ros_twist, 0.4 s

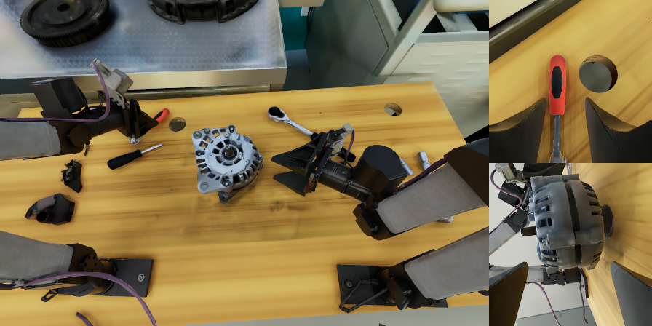R 237 -79 81, 49 85 -17, -10 -14 -98, 86. L 397 275 47, 70 -53 -47, -58 -81 6, 41. Camera 43 -16 541, 41 3 -91, 3 -100 -3

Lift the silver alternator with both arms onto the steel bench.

right_twist: {linear: {x: 0.000, y: 0.000, z: 0.000}, angular: {x: 0.00, y: 0.00, z: 0.00}}
right_gripper: {position: 0.086}
left_twist: {linear: {x: -0.060, y: -0.038, z: 0.069}, angular: {x: -0.59, y: 0.26, z: 0.06}}
left_gripper: {position: 0.053}
